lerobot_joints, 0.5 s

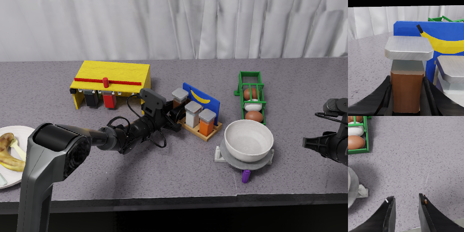R joints -25 45 -50 15 54 -18, 232 -351 185, 73 -14 -67, -18 -98 0, 24. L joints -25 121 -70 25 -43 -17, 492 -12 56, 74 -66 -11, -67 -74 0, 32. Camera -251 0 726, 72 0 -69, 0 -100 0
{"right_j1.pos": -25.4, "right_j2.pos": 44.6, "right_j3.pos": -50.2, "right_j4.pos": 14.8, "right_j5.pos": 53.9, "right_j6.pos": -18.0, "right_grip.pos": 24, "left_j1.pos": -25.4, "left_j2.pos": 121.4, "left_j3.pos": -70.0, "left_j4.pos": 25.0, "left_j5.pos": -43.2, "left_j6.pos": -17.4, "left_grip.pos": 32}

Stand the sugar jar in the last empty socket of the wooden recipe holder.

{"right_j1.pos": -25.4, "right_j2.pos": 44.6, "right_j3.pos": -50.2, "right_j4.pos": 14.8, "right_j5.pos": 53.9, "right_j6.pos": -18.0, "right_grip.pos": 24, "left_j1.pos": -25.3, "left_j2.pos": 123.2, "left_j3.pos": -69.5, "left_j4.pos": 24.1, "left_j5.pos": -45.5, "left_j6.pos": -16.2, "left_grip.pos": 0}
